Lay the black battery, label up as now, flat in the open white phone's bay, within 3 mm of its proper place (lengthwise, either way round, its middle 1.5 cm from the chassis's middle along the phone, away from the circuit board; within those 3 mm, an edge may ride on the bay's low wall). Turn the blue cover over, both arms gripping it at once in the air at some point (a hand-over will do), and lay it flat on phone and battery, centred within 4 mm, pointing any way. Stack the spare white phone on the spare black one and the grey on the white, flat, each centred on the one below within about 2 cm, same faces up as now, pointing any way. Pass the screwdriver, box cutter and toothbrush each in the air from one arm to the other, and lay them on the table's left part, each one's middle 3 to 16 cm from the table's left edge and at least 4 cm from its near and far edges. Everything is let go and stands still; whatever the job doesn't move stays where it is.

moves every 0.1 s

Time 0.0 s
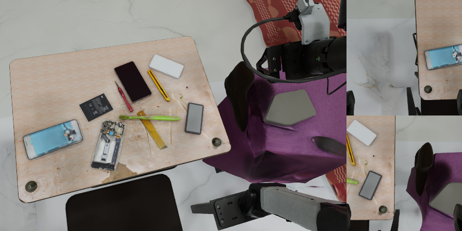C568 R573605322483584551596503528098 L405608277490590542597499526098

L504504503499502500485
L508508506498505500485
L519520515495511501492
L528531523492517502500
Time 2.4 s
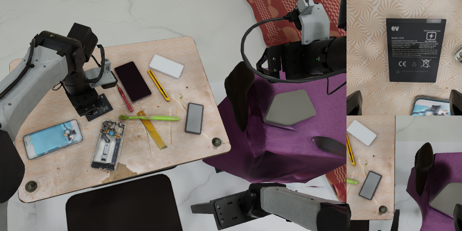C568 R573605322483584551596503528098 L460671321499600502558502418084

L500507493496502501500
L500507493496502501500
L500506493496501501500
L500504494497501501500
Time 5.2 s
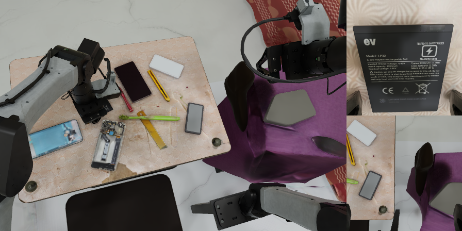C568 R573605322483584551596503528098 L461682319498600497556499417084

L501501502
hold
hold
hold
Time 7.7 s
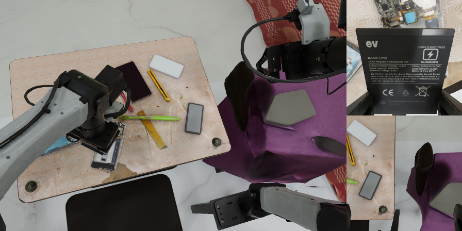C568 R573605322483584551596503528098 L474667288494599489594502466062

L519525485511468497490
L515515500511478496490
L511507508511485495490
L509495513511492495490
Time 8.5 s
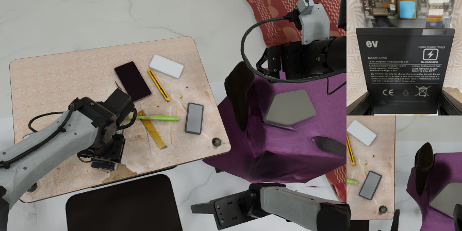C568 R573605322483584551596503528098 L478677285497600493599502489062

L501487504505500498490
L501488503505500498490
L501491502503500499490
L500496501
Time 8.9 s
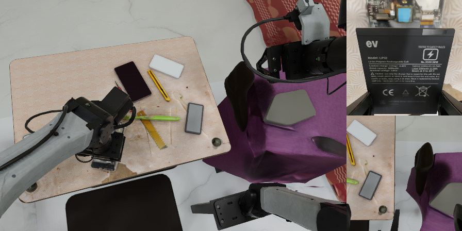C568 R573605322483584551596503528098 L478674286500600497599500489062

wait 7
L499504500
L500507500
L500513499500500499490
L500519499
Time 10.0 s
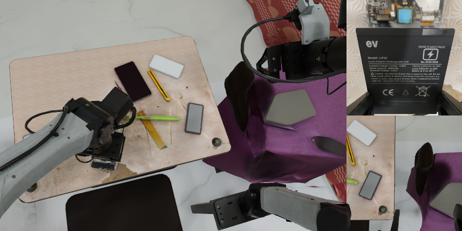C568 R573605322483584551596503528098 L478674286500600498599500489062

L499520498
L501517500
L502514502
L501514501
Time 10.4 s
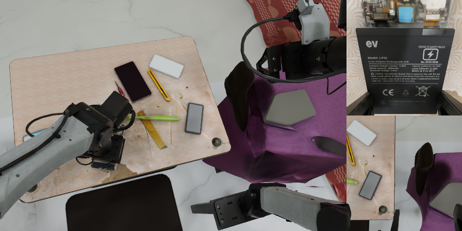C568 R573605322483584551596503528098 L478677286500600499599500489062

L500513500
L500512499
L500510499
L500510499
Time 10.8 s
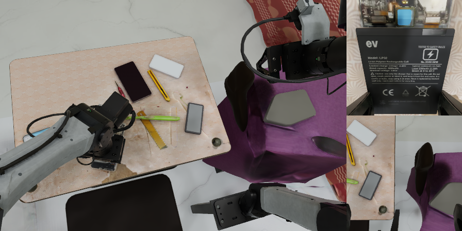C568 R573605322483584551596503528098 L478678286500600499599500489062

L499509498
L499509498
L499507498
L500504499
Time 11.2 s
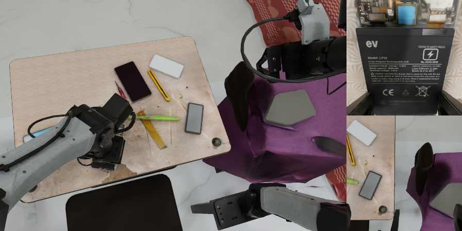C568 R573605322483584551596503528098 L478680286500600498599500489062

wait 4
L501500499
L501500499
L502500498500499500490
L502500498
L502500498
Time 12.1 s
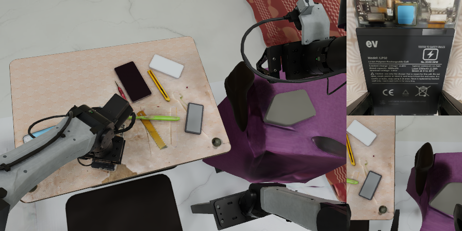C568 R573605322483584551596503528098 L478681286500600498599500490062

L502500499
L502499499
L502499500
hold
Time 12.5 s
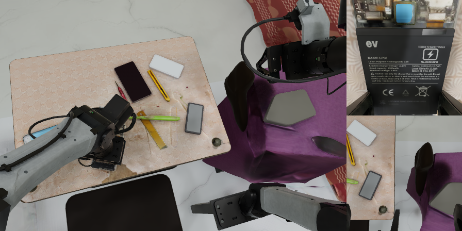C568 R573605322483584551596503528098 L478681285500600498599500490062

hold
hold
hold
L500499501
L499499502
L499499502
L498499503
L498499503
L498499502
L499499502
L499499502
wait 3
L500499501500501499490
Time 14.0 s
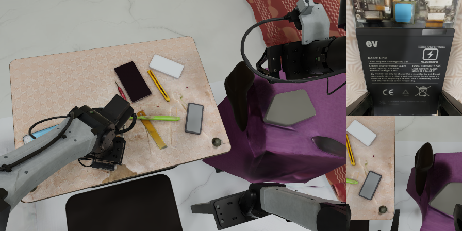C568 R573605322483584551596503528098 L479681285500600498600500490062

L500499502
L500499502500502500490
hold
hold
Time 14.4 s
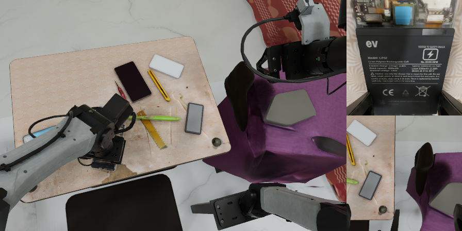C568 R573605322483584551596503528098 L479680286500600498599499489062

hold
hold
hold
L500501499499500500515
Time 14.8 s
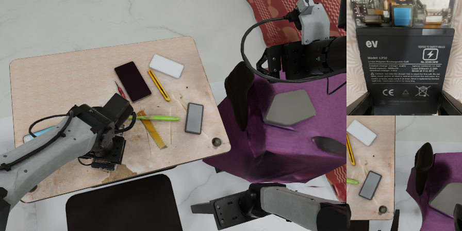C568 R573605322483584551596503528098 L479680286500600498599500488063

L500501499500500500515
L500500500500500500511
hold
hold
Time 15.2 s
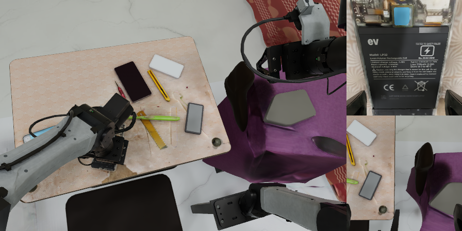C568 R573605322483584551596503528098 L479680286500600498599500488075

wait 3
L500499500
L500497500
L500484500
L500471500
L500461500
L499456499
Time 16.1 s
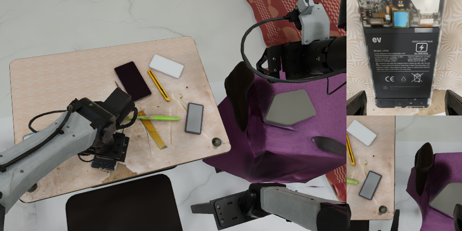C568 R573605322483584551596503528098 L479675287500600497599500488075

L497463497501501499522
L495472496501502499522
L486477497500507500513
L479477500500512500500
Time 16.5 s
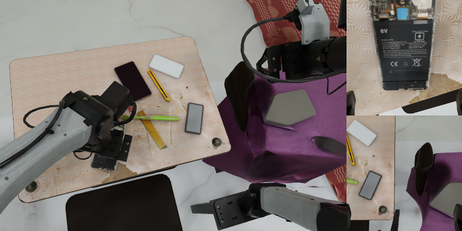C568 R573605322483584551596503528098 L477668286499600496599500485097

L467476505502520499500
L459476508503528498500
L453481508503535498500
L449488506502539500500
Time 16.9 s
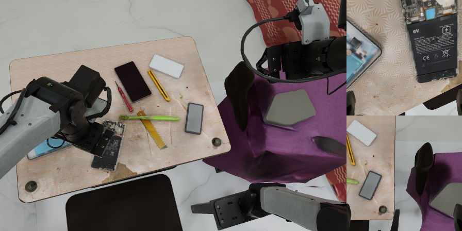C568 R573605322483584551596503528098 L465663290501600498593499464097

L448496503501543501500
L448499503501545501500
L449502504501545501500
L450503506502545500500
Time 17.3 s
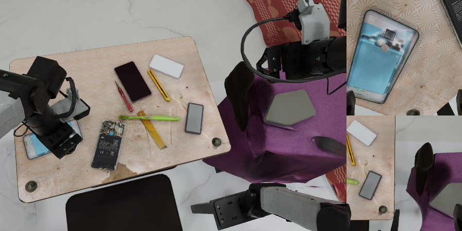C568 R573605322483584551596503528098 L447664291500600495574497432097

L458507506503540500500
L465512506503536500500
L478518504503527500500
L487522503502520500500
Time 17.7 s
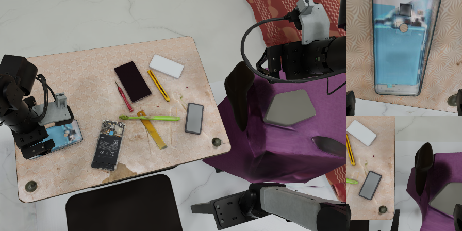C568 R573605322483584551596503528098 L435667292499600497550498414097

L494520502501513500500
L497515501501507500500
L498509501501504500500
L498505500
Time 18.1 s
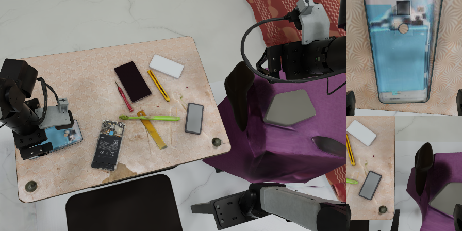C568 R573605322483584551596503528098 L434671293499600498543498410097

L498504499
L498504498
L499504497
L499504497
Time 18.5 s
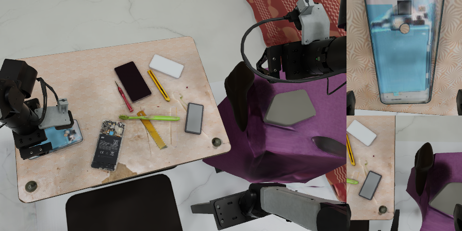C568 R573605322483584551596503528098 L434671293499600498542499409097

L499503497
hold
hold
hold
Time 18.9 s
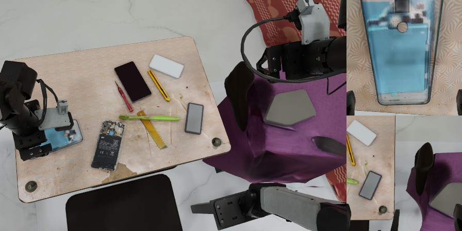C568 R573605322483584551596503528098 L434672292499600498542498409097

hold
L500503500
L500507500
L498516500
L497523501
L497525502
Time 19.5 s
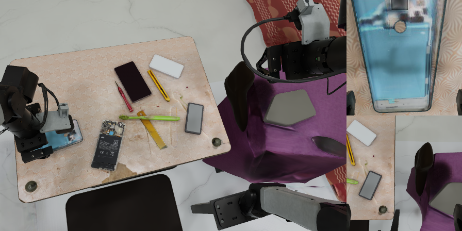C568 R573605322483584551596503528098 L433677291499600497542498409097

L498522504
L500514505
L500510505
L500506504
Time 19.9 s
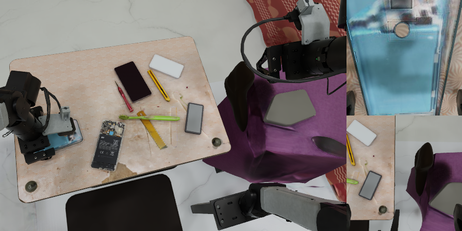C568 R573605322483584551596503528098 L433681292499600498542498409097

L500505503
L500504501
L500503500
L500503500
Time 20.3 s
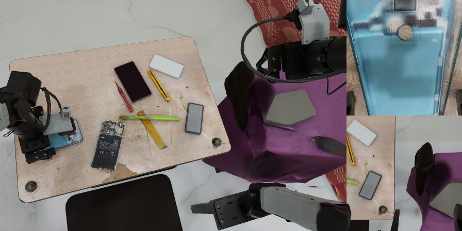C568 R573605322483584551596503528098 L433682292499600498542499409097

L500502500
hold
hold
hold
hold
